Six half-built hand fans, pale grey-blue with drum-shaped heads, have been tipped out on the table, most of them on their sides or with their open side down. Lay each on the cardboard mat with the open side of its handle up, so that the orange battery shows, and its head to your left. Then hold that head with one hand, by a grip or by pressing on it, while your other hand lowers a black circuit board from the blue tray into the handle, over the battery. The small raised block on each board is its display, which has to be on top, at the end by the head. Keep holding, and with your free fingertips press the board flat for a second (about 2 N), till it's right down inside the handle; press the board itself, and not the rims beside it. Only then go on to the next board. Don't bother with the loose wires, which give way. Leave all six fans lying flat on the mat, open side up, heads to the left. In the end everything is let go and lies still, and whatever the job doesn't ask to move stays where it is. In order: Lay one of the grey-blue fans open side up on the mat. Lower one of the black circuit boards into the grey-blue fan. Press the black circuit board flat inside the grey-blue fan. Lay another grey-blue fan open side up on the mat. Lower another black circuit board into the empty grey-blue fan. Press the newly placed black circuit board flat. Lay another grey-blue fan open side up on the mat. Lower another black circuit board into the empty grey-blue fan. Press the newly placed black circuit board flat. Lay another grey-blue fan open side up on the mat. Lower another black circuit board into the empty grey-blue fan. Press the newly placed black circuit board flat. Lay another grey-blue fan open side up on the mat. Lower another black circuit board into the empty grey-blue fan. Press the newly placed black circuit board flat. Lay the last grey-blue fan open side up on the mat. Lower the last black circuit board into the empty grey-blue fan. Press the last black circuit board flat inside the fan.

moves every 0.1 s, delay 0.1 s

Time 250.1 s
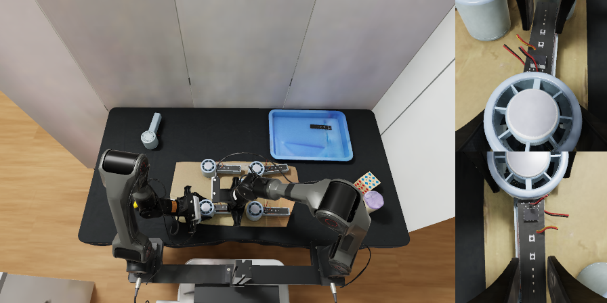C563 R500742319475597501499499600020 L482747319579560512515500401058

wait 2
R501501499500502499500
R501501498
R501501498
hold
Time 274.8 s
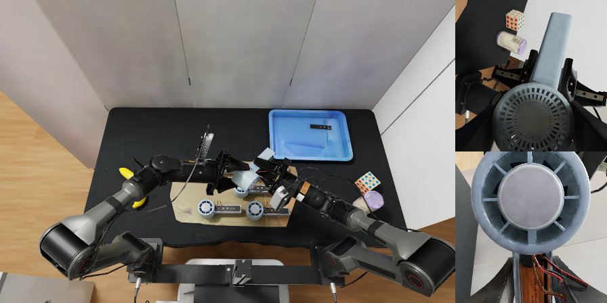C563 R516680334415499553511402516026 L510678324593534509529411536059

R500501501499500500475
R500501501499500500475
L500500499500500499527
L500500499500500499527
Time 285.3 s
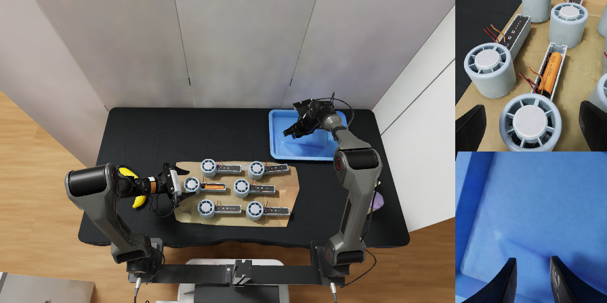C563 R568739393490598517594503534025 L466734339580554527530502405078

R538502523505513499500
R531501518504510499500
R532500518504510499500
R535500519504511499500
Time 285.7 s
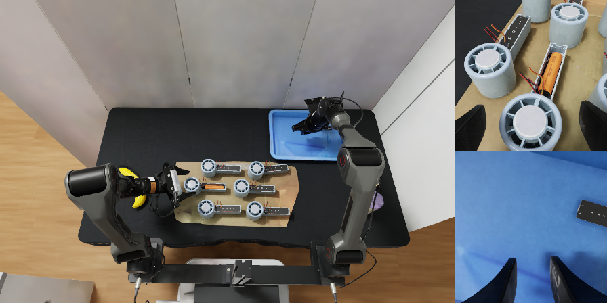C563 R578740398493598520597502523025 L466734339580554527531502405078

R540501521505513499500
R532500516504510499500
R533500516505510498500
R533499516505510498500
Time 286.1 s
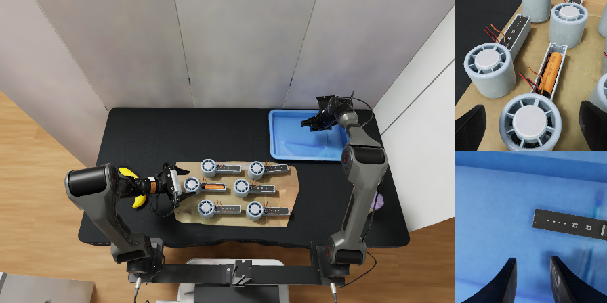C563 R589742402496597524599502511025 L466734339580554527531502405078

R533499517505510498500
R531499515504509499500
R522498511503506499500
R518498509503505499500
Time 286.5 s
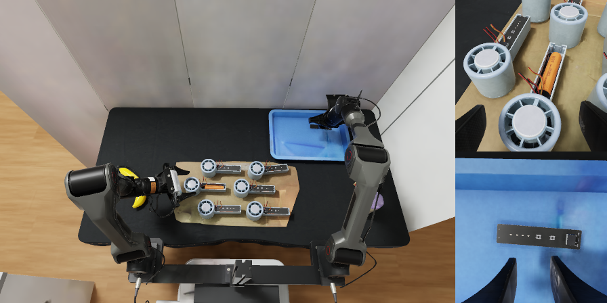C563 R598742406499596527600501502025 L466734339580554527531502405078

R515498508503504499500
R515498508503504499500
R515498508503504498500
R514497508503504498500
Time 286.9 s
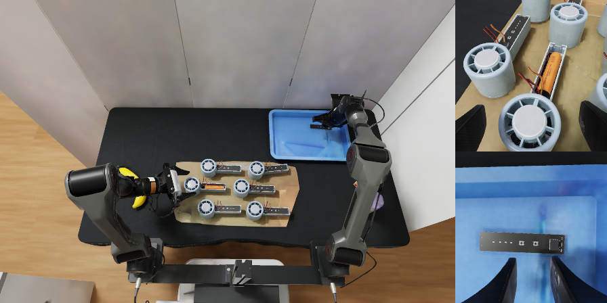C563 R601743407500596528600501498025 L466734339580554527531502405078

R512497508503504498500
R512497508503503499500
R512497507503503499500
R510497506502502499500
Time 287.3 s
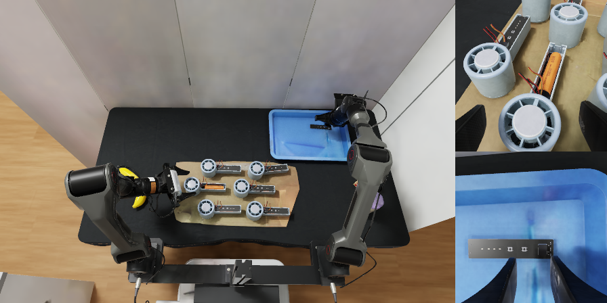C563 R604743408501596529600500495025 L466734339580554527531502405078

R507496505502502499500
R504496505
R503496504
R503496504
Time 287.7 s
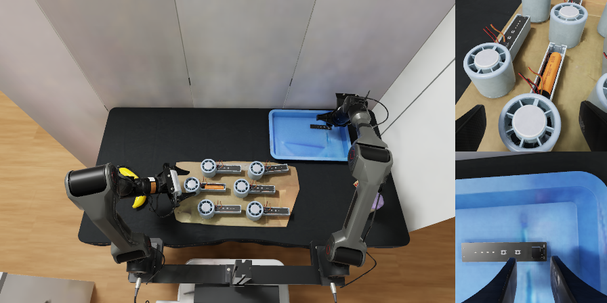C563 R606743409502595530600500494025 L466734339580554527531502405078

R503497504
R503497503
R502498502
hold
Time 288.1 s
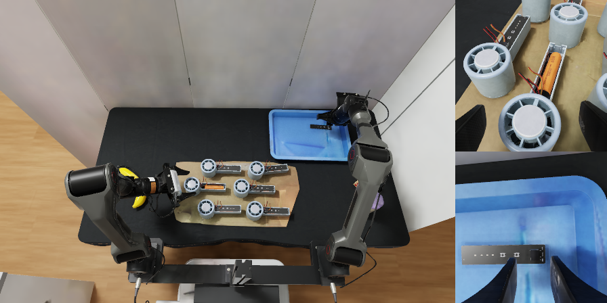C563 R606743409503595531600499493025 L466734339580554527531502405078

hold
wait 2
R501507502
R501512503
R502514504500501500500
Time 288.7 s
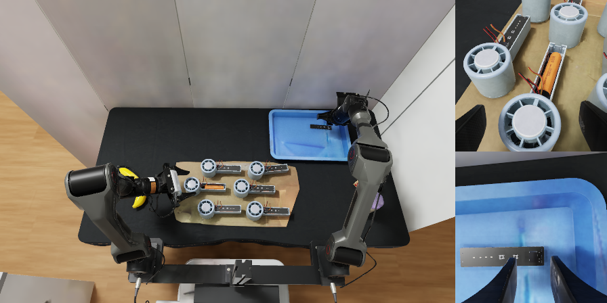C563 R607743410503595531600499493025 L466734339580554527531502405078

R501512503
R501509503
R501508502
R501508501
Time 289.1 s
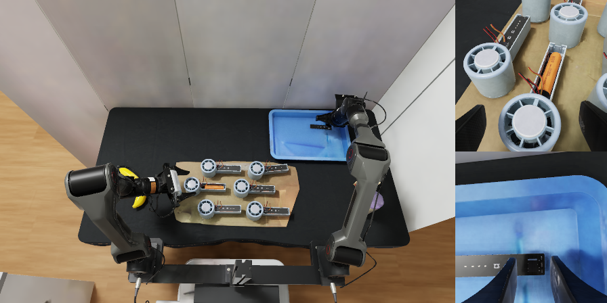C563 R607747411503595531600499492025 L466734339580554527531502405078

R500509501
R500508500
R500507499
R500505498
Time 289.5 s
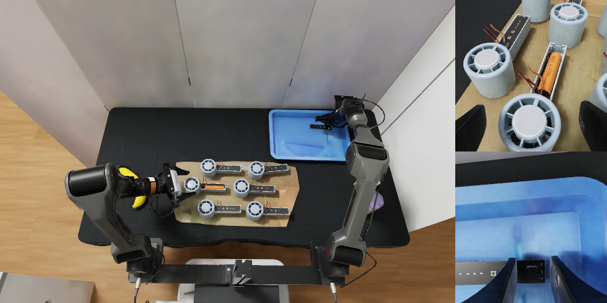C563 R607750412503595531600499492025 L466734339580554527531502405078

R500503498
R499502498
R499503497
R499503497
R499502497
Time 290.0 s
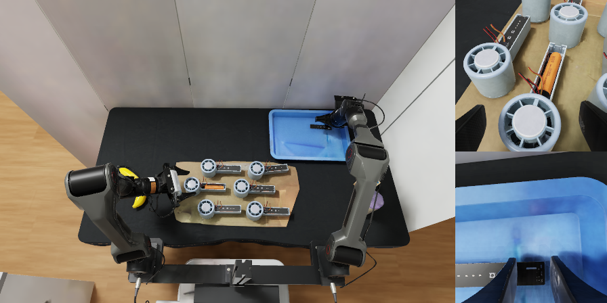C563 R607750412503595532600499492025 L466734339580554527531502405078

R499501498
hold
hold
hold
R500500499500500500482 L502514503501500500500
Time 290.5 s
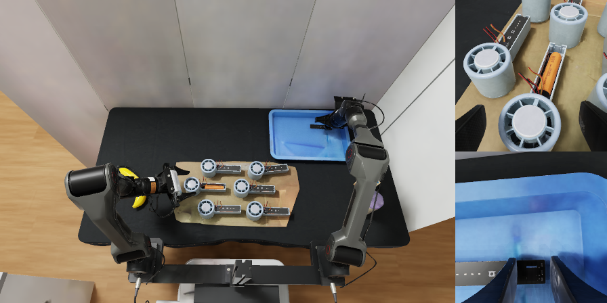C563 R607751411503595531600499492025 L466734339580554527531502405078

R500500500500500500482 L504529506503500499500
R500500500500500500492 L503526506503500499500
L504522505503500500500
L506520505
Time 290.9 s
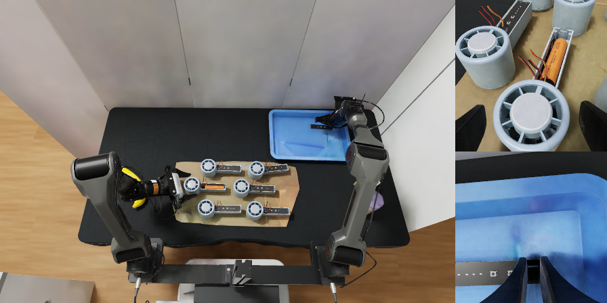C563 R607751411503595531600499492008 L466742340580554528531503405078

L506515504
L504509505
R500498499 L502502505503501500500
R500495499 L502499504
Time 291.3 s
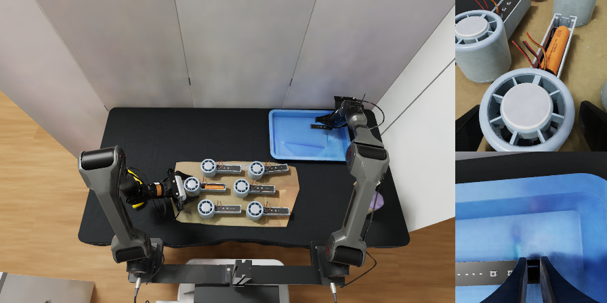C563 R607751411503595531600499492008 L467747340580554528532503405078

R499487498500498500500 L502498504502501499460
R498479497500497499500 L501498504502501499460
R495474495500490499500 L501498503502501500460
R493472495500484498500 L501499502501501500460
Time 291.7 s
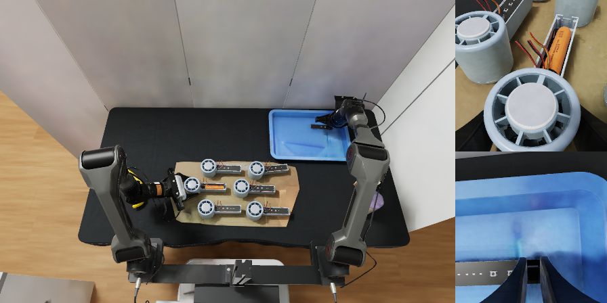C563 R607748410503595531600499494008 L468747341580553528532503405059

R491478494500478498500 L501499502501501500460
R491483493500477499500 L501499501501501500460
R492491493500476500500 L500500500
R493497493500476501500 L500501500
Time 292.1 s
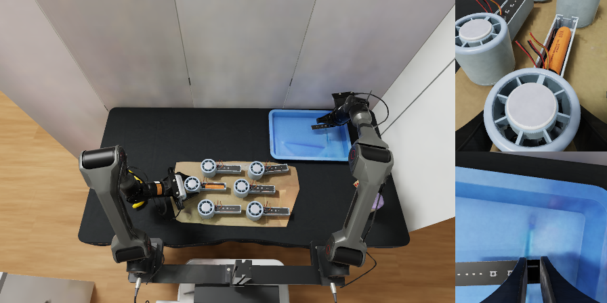C563 R605743409499595531599497513008 L468747342580553528531504405059

R493505494500476501500 L500502500
R492511495500477501500 L500502500
R493517497499483501500 L500502499
R494523497499488502500 L500502499
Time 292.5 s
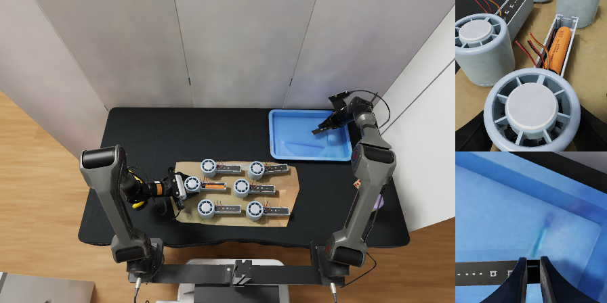C563 R603743407490595530592497538008 L468747342580553528531504405059

R496521497499494502500 L500502499
R498515499500497501500 L500502499
R500507502 L500502499
R500503503
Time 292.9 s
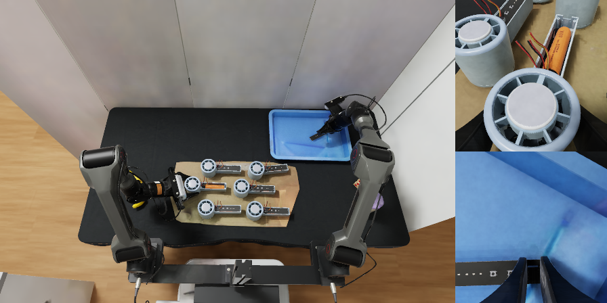C563 R602750406486595527588499548008 L468747342580552528531505405059

R500501503
R500501503
R500501502
R500501502
R500500502500500501517
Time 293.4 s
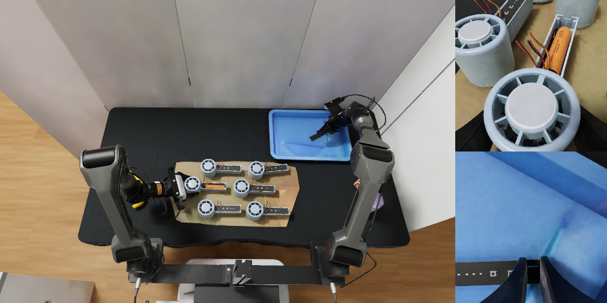C563 R602751406486595527588499548008 L468747342580552528531505405059

R500500502500500500517
R500499502500500500510
hold
hold
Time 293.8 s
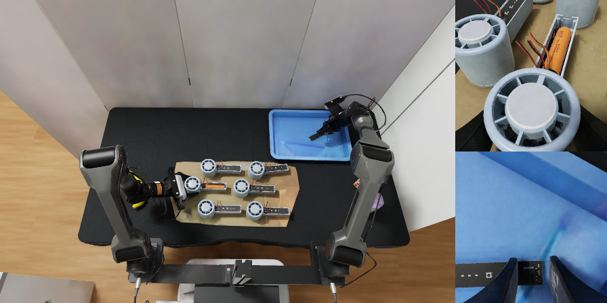C563 R602751407486595528588499548023 L468747342580552528531505405059

hold
R499497498
R500494498
R500483496
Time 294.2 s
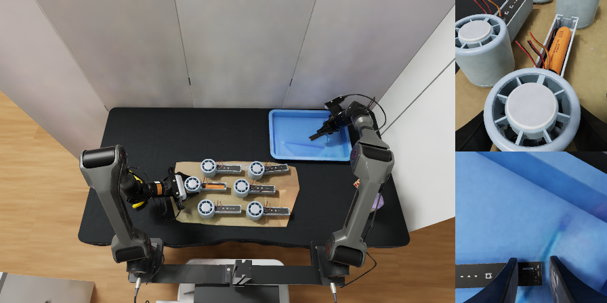C563 R602751407486595528588499548023 L468747342580552528531505405059

R501472495
R502464495500504500500
R502461496500507500500
R501467496499514501515
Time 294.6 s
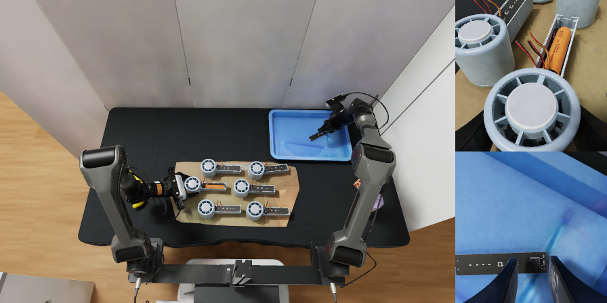C563 R601745405485595526589501546023 L468747342580552528531505405059

R498475496498518501515
R496482496497522501508
R494486496496523501500
R493489495496524501500
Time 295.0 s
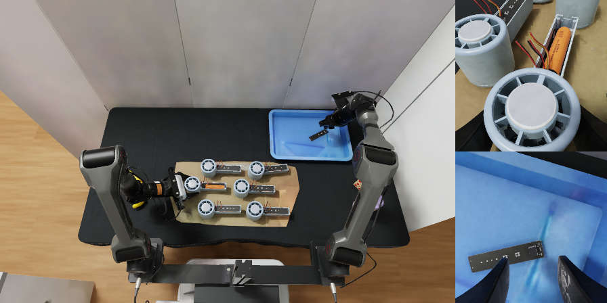C563 R602739404489596526596503527038 L468747342580552528531505405059

R494490495496524501500
R495491495497524500500
R495493495498524499500
R495494496498524499500
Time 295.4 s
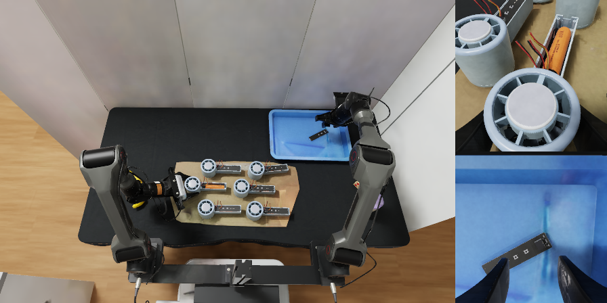C563 R600737403496597523600505499038 L468747342580552528531505405059

R495496496498524499500
R496497496499525499500
R496499496499525498500
R496501496499525498500
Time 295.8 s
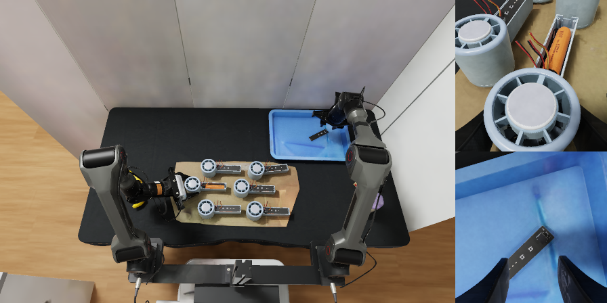C563 R599737403503598521596503471038 L468747342580552528531505405059

R495502496499524498500
R495504495499524498500
R494507495499524498500
R494509495500524498500
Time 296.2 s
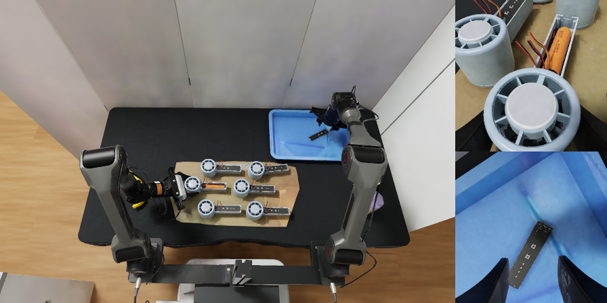C563 R597738402511598519584501446038 L468747342580552528531505405059

R494510495500525498500
R494510495500523498500
R494510495500520498500
R494509495500516498500
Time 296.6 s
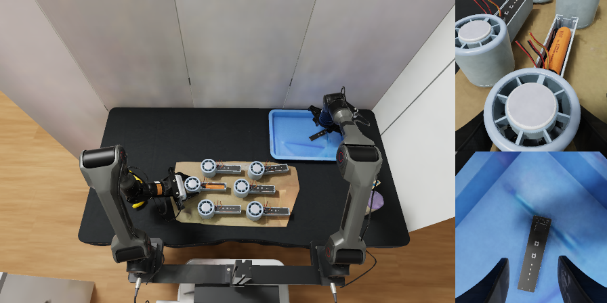C563 R595741402517597516566501425038 L468747342580552528531505405059

R495507496500515497500
R495507496500514497500
R496506496500512498500
R497503497500508498500
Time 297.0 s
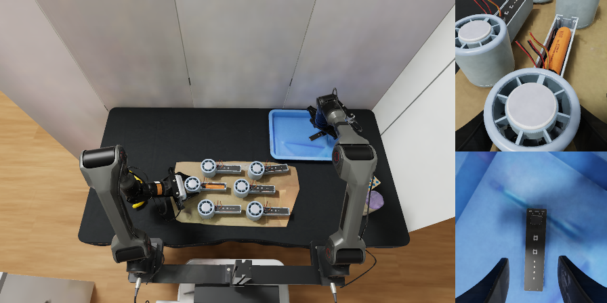C563 R593743401522597513552500415038 L468747342580552528531505405059

R499501498500505498500
hold
hold
hold
